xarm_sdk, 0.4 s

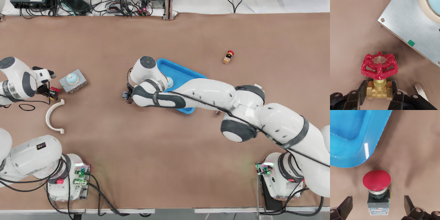R 401 251 23, -1 42 -91, -100 -1 1, 83. L 390 685 16, 0 0 -100, -29 -96 0, 39. Camera -70 35 1045, 35 0 -94, 0 -100 0
right.set_servo_cartesian([400.9, 251.2, 23.5, 179.6, 25.0, -89.6])
right.set_gripper_position(847)
left.set_servo_cartesian([390.0, 684.9, 15.9, 180.0, -0.2, -16.9])
left.set_gripper_position(397)

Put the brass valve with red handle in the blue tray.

right.set_servo_cartesian([402.3, 196.2, 85.0, 183.5, 22.8, -80.2])
right.set_gripper_position(850)
left.set_servo_cartesian([404.0, 648.6, 107.4, 179.8, 0.1, -18.3])
left.set_gripper_position(0)
